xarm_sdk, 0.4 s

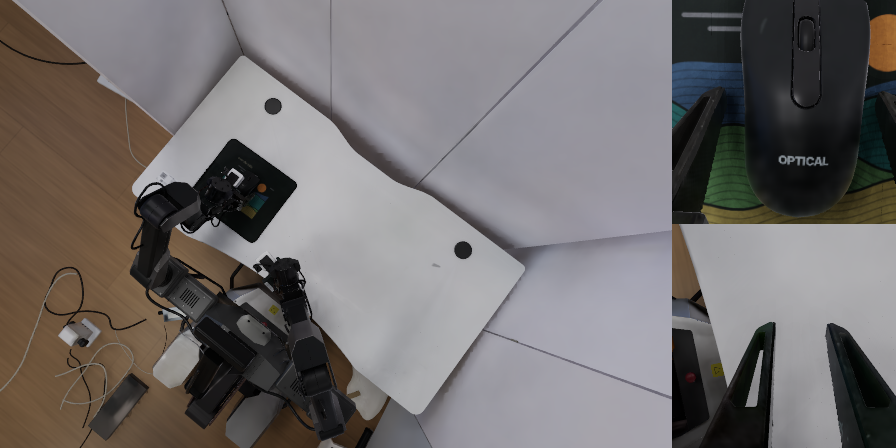R 236 76 91, 12 61 -79, 98 -19 0, 26. L 355 324 21, 63 1 -78, 3 -100 0, 75. Camera 345 -74 1369, 8 6 -99, 63 -78 0
right.set_servo_cartesian([235.9, 75.7, 91.3, -179.7, -38.0, 78.8])
right.set_gripper_position(236)
left.set_servo_cartesian([355.4, 323.6, 21.4, 179.7, -38.9, 1.7])
left.set_gripper_position(691)

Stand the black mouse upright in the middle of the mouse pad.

right.set_servo_cartesian([236.0, 75.6, 91.4, -179.7, -38.0, 78.8])
right.set_gripper_position(240)
left.set_servo_cartesian([332.7, 323.2, 75.8, 179.9, -38.4, 1.2])
left.set_gripper_position(696)
